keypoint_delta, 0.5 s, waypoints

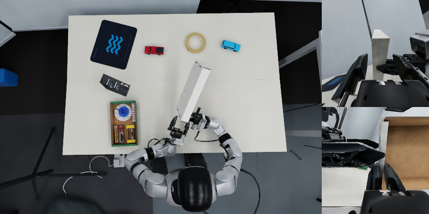R 103 1068 81, -93 -25 25, 34 -46 82, 9. L 98 1041 54, 33 -45 83, 94 23 -25, 57. Camera 1222, 0 99 11, 100 0 0

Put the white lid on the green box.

R499500500504496507498504493 L500499504496499503504501499
